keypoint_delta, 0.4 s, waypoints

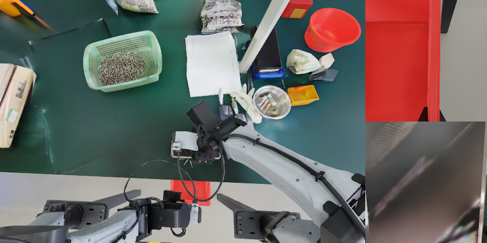R 40 592 95, -27 96 -1, 3 2 100, 73. L -4 671 -96, 48 88 4, -4 6 -100, 3. Camera 609, -1 95 31, 100 1 0

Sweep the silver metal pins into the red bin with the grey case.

R487494444505503507507501497 L500500499500499506500500497
